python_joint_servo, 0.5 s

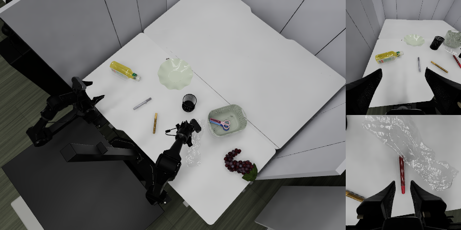R joints 25 112 -66 0 51 31, 313 -169 67, 0 -1 -100, -15 -99 1, 34. L joints -3 -2 -27 1 64 -2, 100 308 250, 85 -2 -53, 0 -100 3, 100. Camera 77 -315 1392, 20 21 -96, 75 -66 1
right.servo_j([0.445, 1.959, -1.158, 0.008, 0.895, 0.540])
right.gripper.move(0.034)
left.servo_j([-0.050, -0.030, -0.474, 0.010, 1.126, -0.041])
left.gripper.move(0.100)

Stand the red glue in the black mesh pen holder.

right.servo_j([0.459, 1.984, -1.150, 0.018, 0.886, 0.513])
right.gripper.move(0.035)
